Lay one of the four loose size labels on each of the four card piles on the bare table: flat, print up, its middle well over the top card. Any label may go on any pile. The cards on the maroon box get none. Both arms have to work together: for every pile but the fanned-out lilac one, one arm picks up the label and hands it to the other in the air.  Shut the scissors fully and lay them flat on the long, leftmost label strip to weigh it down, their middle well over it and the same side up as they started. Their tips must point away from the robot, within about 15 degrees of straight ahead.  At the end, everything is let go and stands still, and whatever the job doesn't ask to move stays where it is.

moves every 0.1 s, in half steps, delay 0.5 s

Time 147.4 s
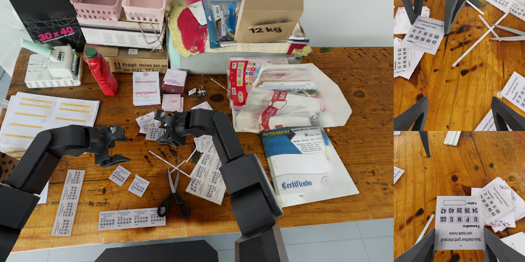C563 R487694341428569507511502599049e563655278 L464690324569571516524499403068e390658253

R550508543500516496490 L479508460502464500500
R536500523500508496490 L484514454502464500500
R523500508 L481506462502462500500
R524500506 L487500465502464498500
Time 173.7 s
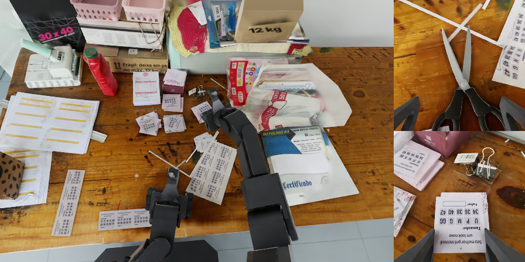C563 R529696366462571559584500554049e574661264 L500700291505586550599501489087e446685217

L496502500
hold
hold
hold
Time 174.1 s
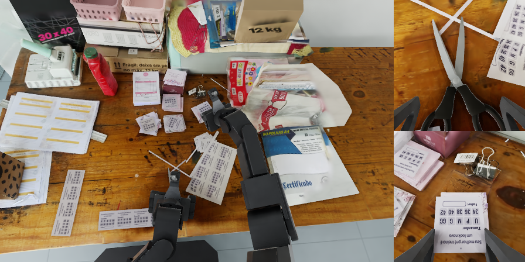C563 R529696366462571559584500554049e574661264 L502703289506587549599499489087e446685217

L496502500
L496502502
hold
hold
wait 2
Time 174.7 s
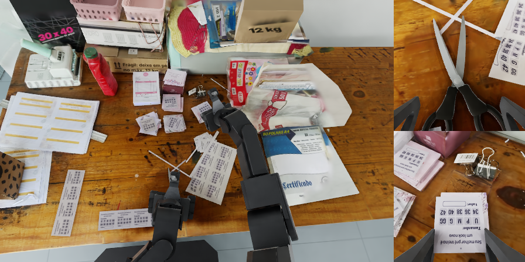C563 R529696366462571559584500554049e574661264 L502703289506587549599500489087e445685218

R502516502 L504506496500492500508
R501532506 L507512495500484500508
R502536500 L511512491498490500489
R498530496 L517508489496498498486
R496516496498500498516 L507502495498498498471e497500510
R496510496498500500516 L503502494498498498481e493500513
R494506495498498500512 L506500499500502498468
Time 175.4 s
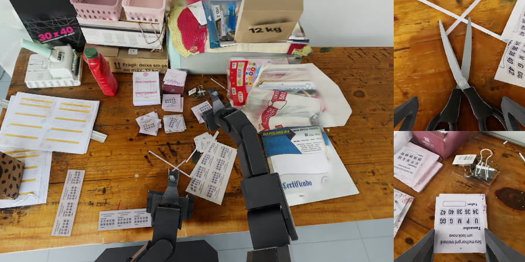C563 R530698368462570560585500553049e574661265 L500704290501586551600502495094e446685218

R496506496 L498502500498500500479
R501482488 L500504498498500500460
R506458480 L500502500500500500472
R515434469 L500502498498500500474
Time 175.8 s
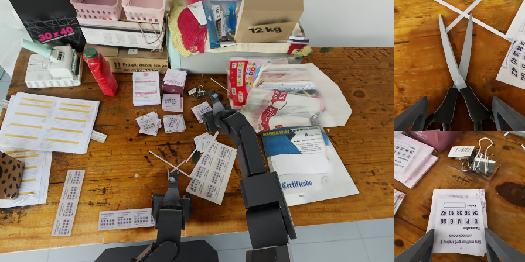C563 R530701368462571560585500553063e573661265 L502705289502586550600500496058e447685217

R532432459 L500502498498500500474e491500513
R542462460 L500502500500500500474e489498515
R544466458
R539458449
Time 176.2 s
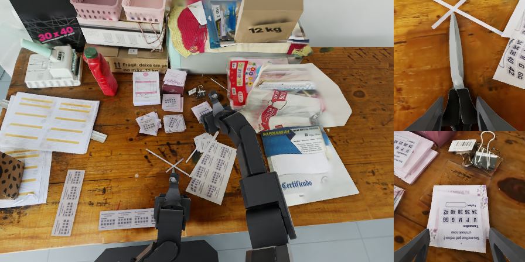C563 R529698366462572558584501554063e574662264 L502705289502587550600500496036e446685219

R543456446
R547460448 L498474498
R539460449 L494450497
R525472466 L472440502504498496490
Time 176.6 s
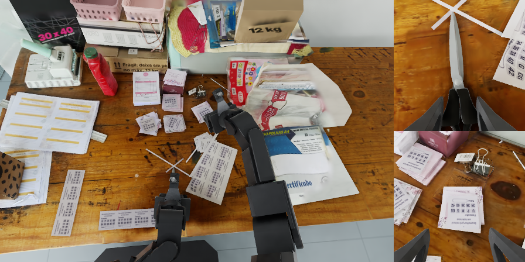C563 R533689360461571558584502554063e579663258 L502705289502586550600500496036e445685220

R516486483 L449436508508496495490
R509494493 L447452507508494497490
R509494493 L441468507508492497490e479506466
R509494493 L434476502507492495490e476506454
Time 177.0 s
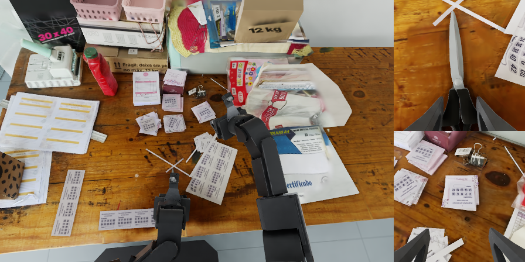C563 R540682350461571559584501554063e584663251 L500703287500589546600502496035e443685221

R509498493 L421486489503488494490
R507502495 L417490491502490496490
L420484497504490496490
L422484495504490496490e470502451
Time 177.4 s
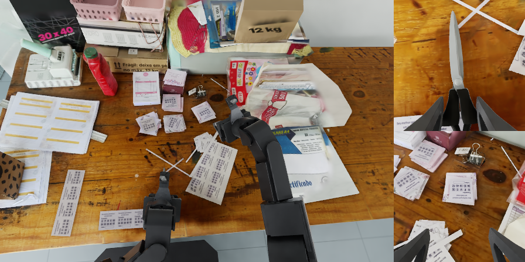C563 R540681350461571559584501554063e586663249 L493697288499588548600503496035e438685219

L424486491504492496490e477500442
L423488487503488494490
L420484493504490496490
L416482497506490499490
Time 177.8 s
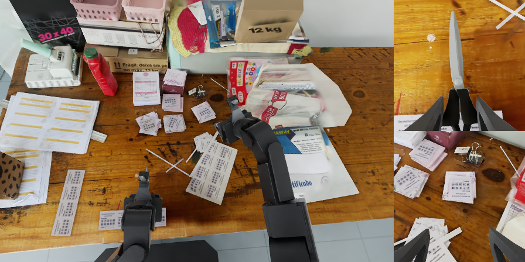C563 R541681349462571559584500554063e587663248 L477697287497587548600502503035e431686212

L418484495504490498490e470494457
L422486491504492498490e478494452
L423486489505488494490
L422484493504490498490
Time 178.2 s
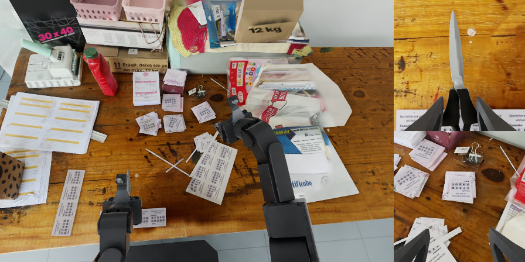C563 R541681349462571559584500554063e587663248 L463698284495588547600501507035e425686204

L414482494504490500490
L424484493504492498490
L430484492506492501490e469486469
L444486493504494500490e478488472
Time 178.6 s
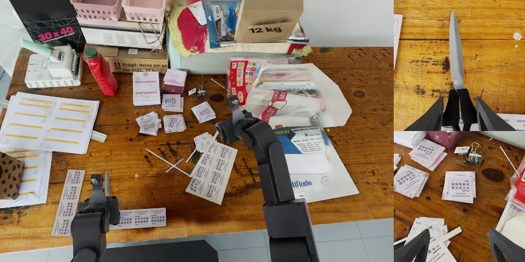C563 R541681349462571559584500554063e587663248 L449698283494588547599500512035e416684198

L458486494504494498490
L466484497504496500490
L470484495
L478486496504496498490
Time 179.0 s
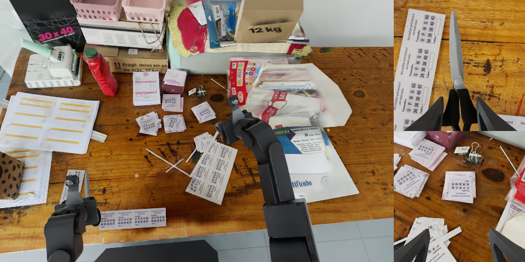C563 R541681349462571559584500554063e587663248 L432698282491588547598501517035e407681194

L478486496
L484486499
L482486498
L482486498
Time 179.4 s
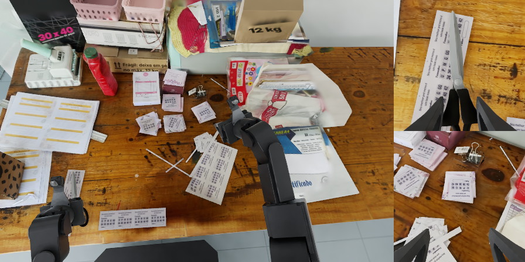C563 R541681349462571559584500554063e587663248 L427698282490588546598501519035e404679191

L482486496
L490486497
L496484500
L500486500
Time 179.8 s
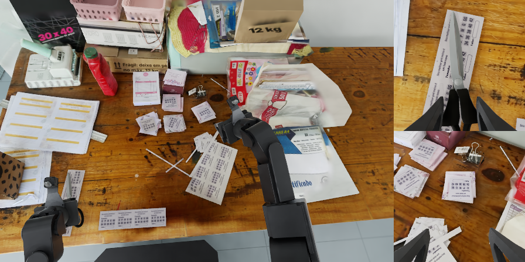C563 R541681349462571559584500554063e587663248 L423698281490588547598501521035e401678190

L500486500
L500486500
L500486498
L502488498
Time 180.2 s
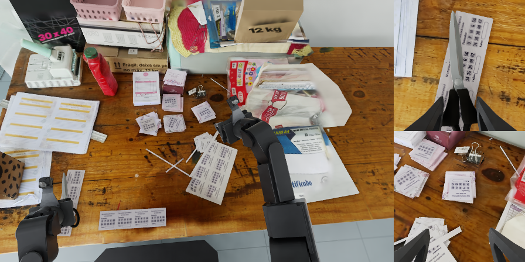C563 R541681349462571559584500554063e587663248 L421698281489588546598501521035e400677190

L500494500
hold
hold
hold
hold
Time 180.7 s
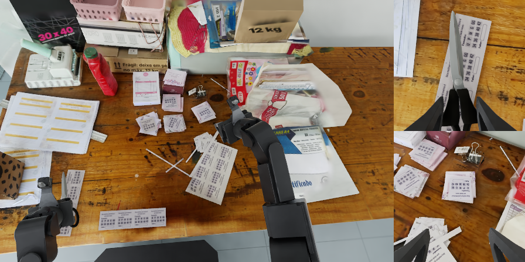C563 R541681349462571559584500554063e587663248 L421696281490587548598500521035e400677189

L500516502
L500534504500504500490
L498542500
L493542493494500503490
L496534496
L501532494
L501528494494500499520
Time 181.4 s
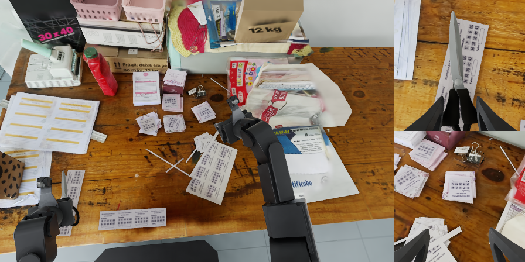C563 R541681349462571559584500554063e587663248 L422696282492585551598498519035e400677189

L503520494494500499520
L500516496496500500518
L500514496
L500514496
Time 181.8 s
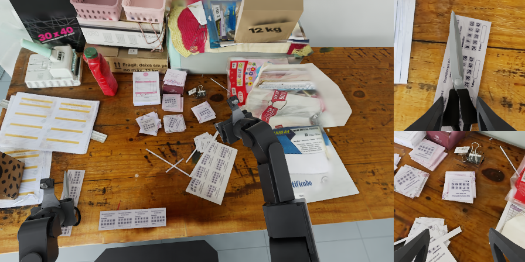C563 R541681349462571559584500554063e587663248 L421701282490586551598500519035e399677188

L499514494
L500512496
L500490498
L502468502
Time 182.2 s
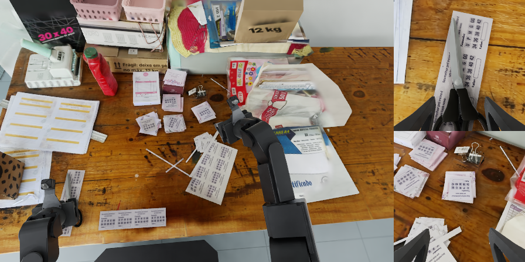C563 R541681349462571559584500554063e587663248 L421702282491586550598499519053e399677187

L498442522
L494424542508502501500e475498556
L489422551512500503500e472496564
L490434543510502503500
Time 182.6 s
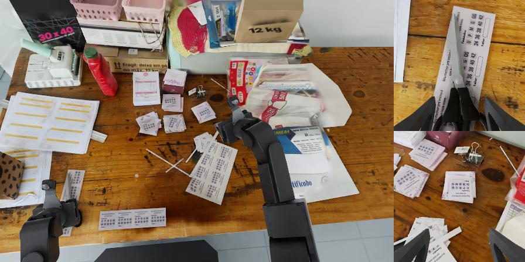C563 R541681349462571559584500554063e587663248 L421703281491587548598500519053e399677188

L504462522506502501500
L507476513506502501500
L507484507506504501500
L505484507506502501500
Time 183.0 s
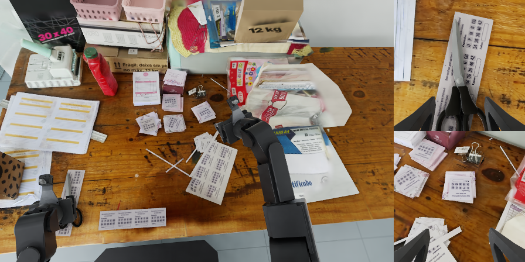C563 R541681349462571559584500554063e587663248 L419695285490588546598500520053e397677193

L506486505
L506486505
L504488504
L502492504
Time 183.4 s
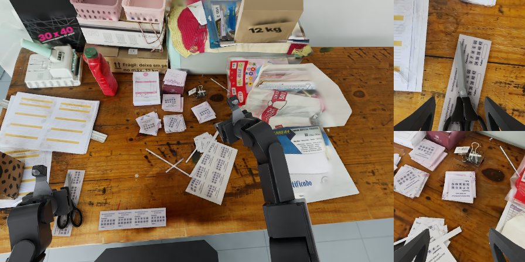C563 R541681349462571559584500554063e587663248 L418692287490588546598500520053e395677198

L500496504
hold
hold
hold
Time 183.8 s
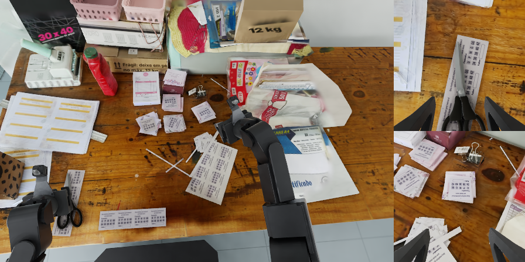C563 R541681349462571559584500554063e587663248 L419691287491587548598500520053e395677198

hold
hold
hold
hold
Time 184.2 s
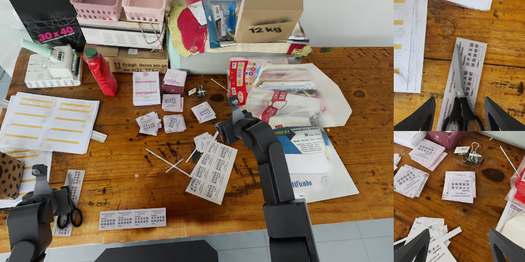C563 R541681349462571559584500554063e587663248 L419690288490587548598500519053e395677198

hold
hold
hold
hold
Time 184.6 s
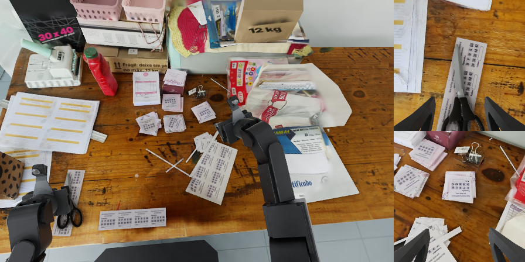C563 R541681349462571559584500554063e587663248 L419690288490587548598500519053e395677198

hold
hold
hold
hold
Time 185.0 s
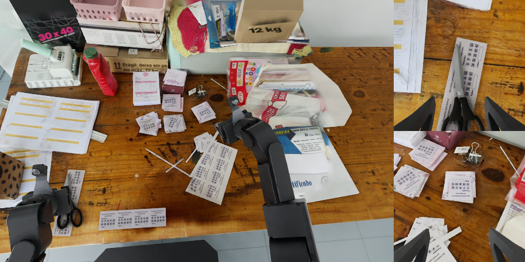C563 R541681349462571559584500554064e587663248 L419690288490587548598500519053e395677198

done
